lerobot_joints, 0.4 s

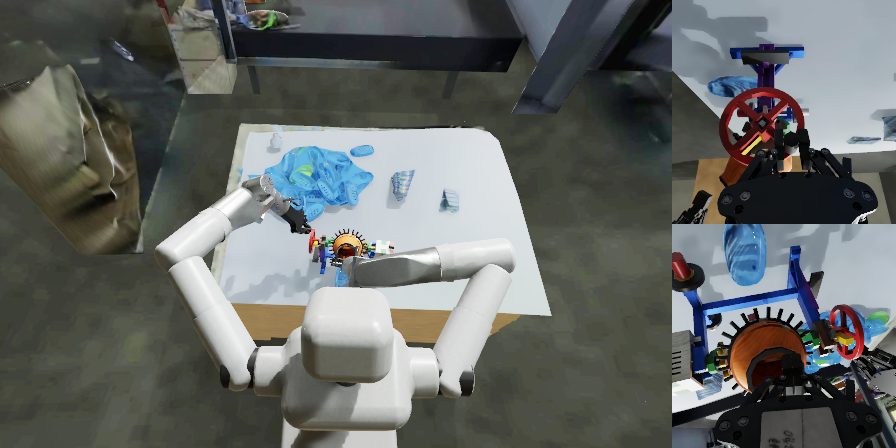R joints 100 30 -97 -127 -21 17 74, 354 8 214, 49 19 -85, 4 97 24, 0. L joints -108 35 127 -70 121 -6 64, 493 135 177, -5 -50 -86, 99 -11 0, 13. Camera -122 19 1243, 51 1 -86, 3 -100 1
{"right_j1.pos": 100.4, "right_j2.pos": 29.7, "right_j3.pos": -97.2, "right_j4.pos": -127.1, "right_j5.pos": -21.0, "right_j6.pos": 17.0, "right_j7.pos": 74.5, "right_grip.pos": 0, "left_j1.pos": -107.8, "left_j2.pos": 34.9, "left_j3.pos": 126.6, "left_j4.pos": -69.7, "left_j5.pos": 121.1, "left_j6.pos": -5.9, "left_j7.pos": 63.8, "left_grip.pos": 19}

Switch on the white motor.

{"right_j1.pos": 110.3, "right_j2.pos": 40.3, "right_j3.pos": -94.0, "right_j4.pos": -115.4, "right_j5.pos": -2.7, "right_j6.pos": -12.2, "right_j7.pos": 78.6, "right_grip.pos": 0, "left_j1.pos": -107.8, "left_j2.pos": 34.9, "left_j3.pos": 126.6, "left_j4.pos": -69.7, "left_j5.pos": 121.1, "left_j6.pos": -5.9, "left_j7.pos": 63.8, "left_grip.pos": 3}
